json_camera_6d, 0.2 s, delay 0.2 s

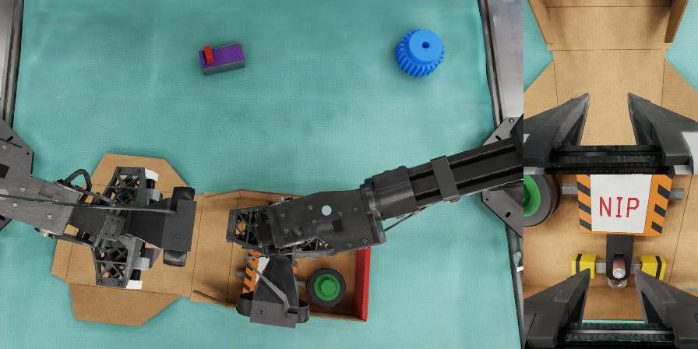R 30 95 716, 1 20 98, -99 -13 3, 41. L -150 87 668, 29 25 93, -10 97 -23, 36. Camera 786, 2 -22 -98
{"right": {"position": [0.030, 0.095, 0.716], "rotation": [-0.133, 0.970, -0.202, -0.991, -0.129, 0.034], "gripper": 0.041}, "left": {"position": [-0.150, 0.087, 0.668], "rotation": [0.952, 0.024, -0.304, -0.097, 0.969, -0.227], "gripper": 0.036}}

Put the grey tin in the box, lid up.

{"right": {"position": [0.047, 0.029, 0.697], "rotation": [-0.360, 0.898, -0.254, -0.931, -0.363, 0.037], "gripper": 0.042}, "left": {"position": [-0.149, 0.087, 0.667], "rotation": [0.953, 0.024, -0.303, -0.097, 0.969, -0.227], "gripper": 0.036}}
